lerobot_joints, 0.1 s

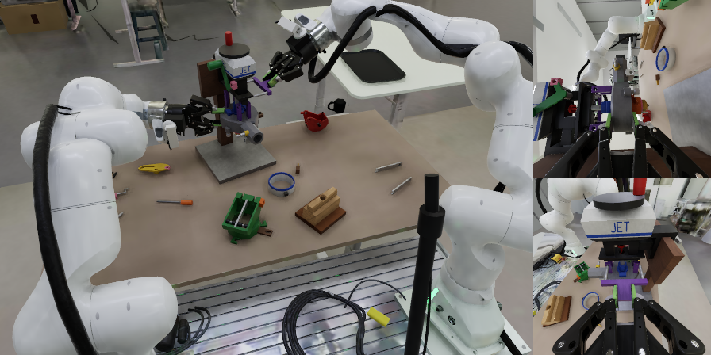R joints 142 -48 -108 -83 15 114 -85, 627 -75 281, -20 84 -51, 97 23 0, 28. L joints -2 42 -4 -83 -80 79 -144, 612 80 188, -32 -95 0, 0 0 -100, 41. Camera -397 231 834, 72 -21 -66, -28 -96 0
{"right_j1.pos": 141.5, "right_j2.pos": -47.8, "right_j3.pos": -108.0, "right_j4.pos": -83.5, "right_j5.pos": 14.7, "right_j6.pos": 113.9, "right_j7.pos": -85.2, "right_grip.pos": 32, "left_j1.pos": -2.3, "left_j2.pos": 42.3, "left_j3.pos": -4.3, "left_j4.pos": -82.7, "left_j5.pos": -80.2, "left_j6.pos": 79.5, "left_j7.pos": -143.8, "left_grip.pos": 47}

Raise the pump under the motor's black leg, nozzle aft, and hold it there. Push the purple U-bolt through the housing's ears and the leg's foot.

{"right_j1.pos": 141.5, "right_j2.pos": -47.8, "right_j3.pos": -108.0, "right_j4.pos": -83.5, "right_j5.pos": 14.7, "right_j6.pos": 113.9, "right_j7.pos": -85.2, "right_grip.pos": 0, "left_j1.pos": -2.2, "left_j2.pos": 41.7, "left_j3.pos": -4.4, "left_j4.pos": -82.8, "left_j5.pos": -80.2, "left_j6.pos": 79.4, "left_j7.pos": -144.5, "left_grip.pos": 1}
